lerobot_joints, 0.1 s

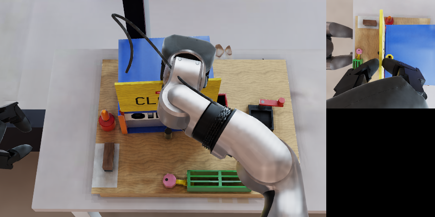R joints -98 -16 72 33 12 68 28, 382 16 227, -11 25 -96, 99 10 -9, 4, tips -10 72 123, -9 85 121, -47 34 57. L joints 18 85 10 -13 -17 9 4, 287 267 190, 27 -62 -74, 95 4 31, 22, tips 24 62 120, 28 91 124, 51 33 44. Camera 3 2 892, 45 3 -89, 4 -100 -1
{"right_j1.pos": -98.4, "right_j2.pos": -15.9, "right_j3.pos": 72.3, "right_j4.pos": 33.0, "right_j5.pos": 12.1, "right_j6.pos": 68.1, "right_j7.pos": 27.6, "right_grip.pos": 4, "right_thumb_x.pos": -9.9, "right_thumb_y.pos": 71.7, "right_thumb_z.pos": 122.9, "right_index_x.pos": -9.4, "right_index_y.pos": 84.5, "right_index_z.pos": 121.2, "right_middle_x.pos": -47.3, "right_middle_y.pos": 34.2, "right_middle_z.pos": 56.8, "left_j1.pos": 17.9, "left_j2.pos": 84.8, "left_j3.pos": 9.7, "left_j4.pos": -12.9, "left_j5.pos": -17.2, "left_j6.pos": 8.9, "left_j7.pos": 3.9, "left_grip.pos": 23, "left_thumb_x.pos": 24.3, "left_thumb_y.pos": 61.7, "left_thumb_z.pos": 119.7, "left_index_x.pos": 27.6, "left_index_y.pos": 90.6, "left_index_z.pos": 124.2, "left_middle_x.pos": 51.1, "left_middle_y.pos": 33.1, "left_middle_z.pos": 44.4}

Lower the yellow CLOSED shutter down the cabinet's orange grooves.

{"right_j1.pos": -96.8, "right_j2.pos": -15.2, "right_j3.pos": 71.6, "right_j4.pos": 32.6, "right_j5.pos": 12.0, "right_j6.pos": 69.0, "right_j7.pos": 25.8, "right_grip.pos": 0, "right_thumb_x.pos": -9.9, "right_thumb_y.pos": 71.7, "right_thumb_z.pos": 122.9, "right_index_x.pos": -9.4, "right_index_y.pos": 84.7, "right_index_z.pos": 121.2, "right_middle_x.pos": -47.3, "right_middle_y.pos": 34.2, "right_middle_z.pos": 56.8, "left_j1.pos": 17.9, "left_j2.pos": 84.8, "left_j3.pos": 9.7, "left_j4.pos": -12.9, "left_j5.pos": -17.2, "left_j6.pos": 8.9, "left_j7.pos": 3.9, "left_grip.pos": 30, "left_thumb_x.pos": 24.1, "left_thumb_y.pos": 62.3, "left_thumb_z.pos": 119.6, "left_index_x.pos": 27.4, "left_index_y.pos": 90.0, "left_index_z.pos": 124.0, "left_middle_x.pos": 51.0, "left_middle_y.pos": 33.2, "left_middle_z.pos": 44.3}
